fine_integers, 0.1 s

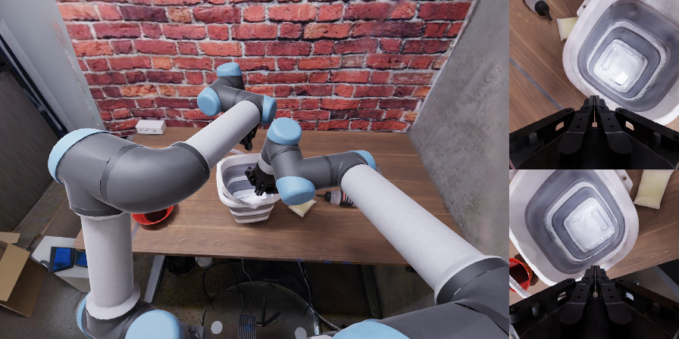R 408 25 250, 14 20 -97, -41 -88 -24, 1. L 627 72 243, -14 -20 -97, -71 71 -4, 1. Camera -98 22 906, 67 2 -74, 3 -100 0
40766,2457,24963,-28438,6327,-1368,103,62691,7211,24326,11167,-27087,1956,149

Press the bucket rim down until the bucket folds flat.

40753,2577,24250,-28438,6329,-1356,0,62622,7202,24042,11144,-27094,1879,9
